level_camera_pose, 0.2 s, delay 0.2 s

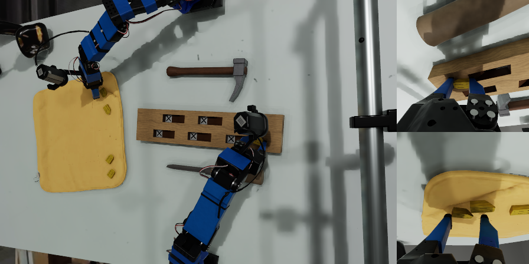R -592 666 115, -58 75 -32, 45 -3 -89, 36. L -135 655 -31, 19 91 36, -91 3 42, 25. Camera 699, -38 93 -1, 93 38 0
R352666279442575468545497411036 L466664242519591536409503542025

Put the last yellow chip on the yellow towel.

R355654281443576469545497411037 L457657240518590540406503535000
